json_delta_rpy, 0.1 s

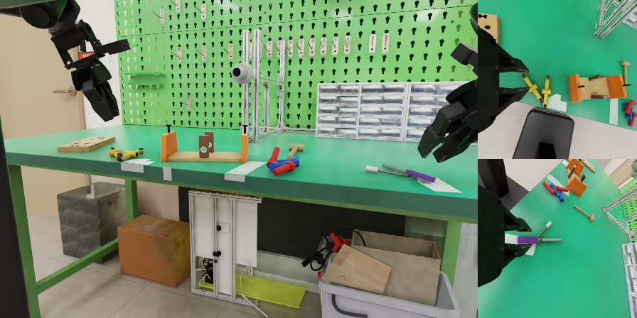R 447 -520 64, 36 50 -79, 51 -81 -29, 30. L 408 278 119, 29 -24 -92, -92 -33 -21, 34. Camera -280 -426 172, 90 40 -19, 41 -91 0

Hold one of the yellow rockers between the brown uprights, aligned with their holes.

{"right": {"grip": 0.26}, "left": {"position": {"x": 0.6, "y": 0.4, "z": -0.5}, "rotation": {"roll": -0.7, "pitch": 1.3, "yaw": -3.9}, "grip": 0.30}}
